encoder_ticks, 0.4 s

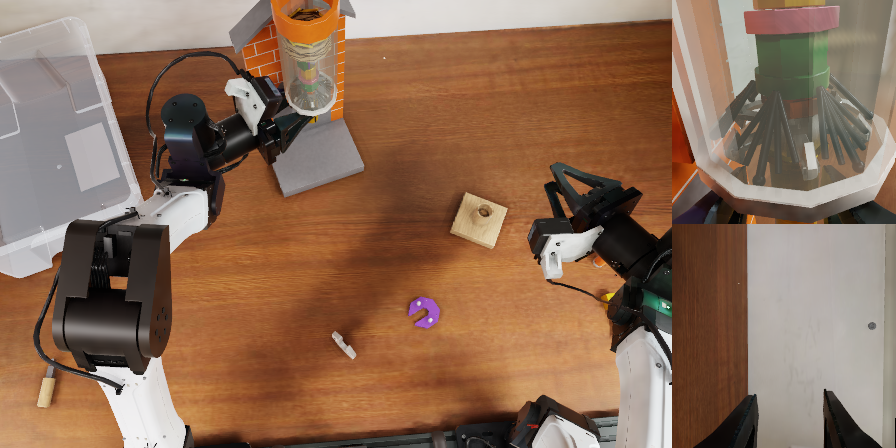R joints -33 58 34 -1 -54 -105, 318 -284 242, 88 41 -24, 26 2 97, 31. L joints -9 118 67 47 54 6, 493 38 192, 46 -89 -4, -89 -46 -3, 36. Camera 23 29 893, 37 -3 -93, -8 -100 0
1676,2708,2440,2036,1429,848,31,1943,3387,2812,2587,2662,2116,36

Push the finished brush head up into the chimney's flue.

1676,2708,2440,2036,1429,848,31,1958,3394,2781,2600,2677,2115,36
